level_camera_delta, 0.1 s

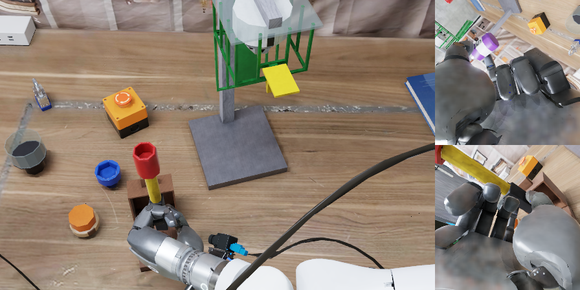R -114 763 443, -10 18 98, 99 7 8, 17, tips -44 -147 236, -46 -177 238, -11 -127 172, 11 -127 167, 23 -134 139. L -368 547 448, 88 47 6, -15 17 97, 21, tips -70 149 219, -70 181 220, -32 148 127, -13 150 125, 2 166 111. Camera 892, -2 80 61, 100 2 0

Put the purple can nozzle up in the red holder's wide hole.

R500500500500500500483t500500500i500501500m500500500r500500500 L538495499504504491481i500500500m500500500r500500500
